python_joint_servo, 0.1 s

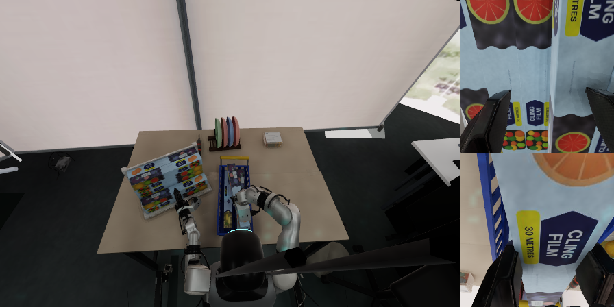R joints -139 -35 125 10 1 -33 37, 320 -18 142, 34 4 -94, -16 99 -2, 37. L joints -23 13 8 -4 88 23 -14, 378 277 117, 90 44 -1, -1 0 -100, 61. Camera -87 48 1020, 62 -3 -79, -3 -100 2
right.servo_j([-2.435, -0.618, 2.176, 0.168, 0.013, -0.575, 0.648])
right.gripper.move(0.037)
left.servo_j([-0.395, 0.226, 0.136, -0.077, 1.541, 0.404, -0.237])
left.gripper.move(0.061)

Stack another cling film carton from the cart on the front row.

right.servo_j([-2.444, -0.608, 2.125, 0.214, -0.072, -0.681, 0.589])
right.gripper.move(0.027)
left.servo_j([-0.352, 0.218, 0.129, -0.137, 1.550, 0.403, -0.259])
left.gripper.move(0.062)
